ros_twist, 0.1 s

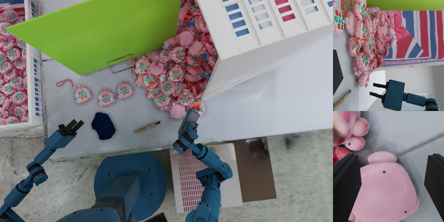R 414 -435 75, 26 -4 -96, -82 52 -24, 45. L 451 118 170, 63 -78 1, -1 1 100, 71. Camera 343 -318 1206, 11 -1 -99, -11 -99 0

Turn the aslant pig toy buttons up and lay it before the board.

right_twist: {linear: {x: 0.013, y: -0.025, z: -0.137}, angular: {x: -0.07, y: 0.04, z: 0.02}}
right_gripper: {position: 0.042}
left_twist: {linear: {x: 0.000, y: 0.000, z: 0.000}, angular: {x: 0.00, y: 0.00, z: 0.00}}
left_gripper: {position: 0.072}
